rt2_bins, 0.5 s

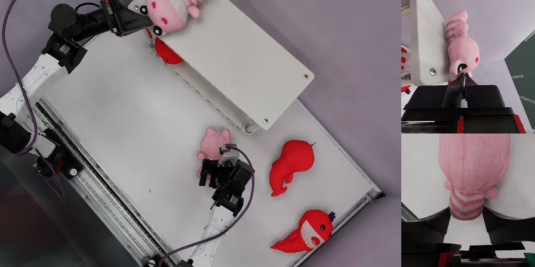R 381 -116 44, 13 53 -84, 71 -64 -29, 79. L 514 311 385, 92 -39 7, -16 -21 96, 5. Camera 394 -41 1191, 4 5 -100, 75 -66 0

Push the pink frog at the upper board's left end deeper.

0 129 129 149 128 127 128 141 109 126 130 128 128 128 240
